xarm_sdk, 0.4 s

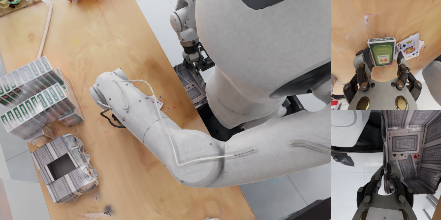R -22 -198 -77, 0 50 -87, 100 0 0, 7. L 306 -119 20, -9 -2 -100, -99 -14 10, 68. Camera 336 195 852, -16 -31 -94, -88 47 0
right.set_servo_cartesian([-22.4, -198.4, -77.5, -179.8, -30.1, 90.2])
right.set_gripper_position(49)
left.set_servo_cartesian([306.2, -119.3, 19.8, 174.5, -0.3, -81.7])
left.set_gripper_position(482)

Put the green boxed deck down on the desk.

right.set_servo_cartesian([-22.6, -198.5, -77.4, -179.8, -30.1, 90.2])
right.set_gripper_position(0)
left.set_servo_cartesian([245.5, -125.5, 18.4, 174.0, -0.2, -82.1])
left.set_gripper_position(484)
